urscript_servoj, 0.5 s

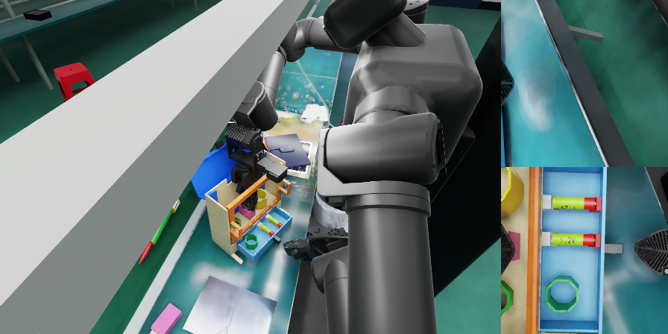R joints -85 -21 113 -115 3 22 62, 267 52 104, -12 7 -99, 29 96 4, 0. L joints 21 60 -62 -137 -145 -18 -49, 122 92 33, 56 -29 -78, 47 89 0, 0. Camera 47 545 788, 29 -67 -69, -92 -40 0
servoj([-1.4775, -0.3603, 1.9791, -2.0016, 0.0471, 0.3921, 1.0864]) # right
rq_move(255) # right
servoj([0.3715, 1.0448, -1.0798, -2.3890, -2.5268, -0.3200, -0.8474]) # left
rq_move(255) # left

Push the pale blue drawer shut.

servoj([-1.4727, -0.3587, 1.9829, -1.9978, 0.0487, 0.3947, 1.0839]) # right
servoj([0.2653, 0.9575, -1.0119, -2.3873, -2.4195, -0.4598, -0.8285]) # left
